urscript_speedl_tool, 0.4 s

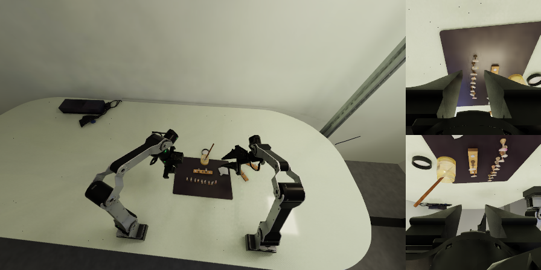R 128 760 430, -85 52 8, -10 -1 -99, 38. L -119 767 388, 26 97 -2, 9 0 100, 31. Camera 905, 2 78 63, 100 -3 0

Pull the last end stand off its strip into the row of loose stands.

speedl(in_tool([0.003, 0.000, 0.003, 0.00, 0.00, 0.00]), a=5) # right
rq_move(144) # right
speedl(in_tool([-0.002, 0.003, 0.003, 0.00, 0.00, 0.00]), a=5) # left
rq_move(161) # left
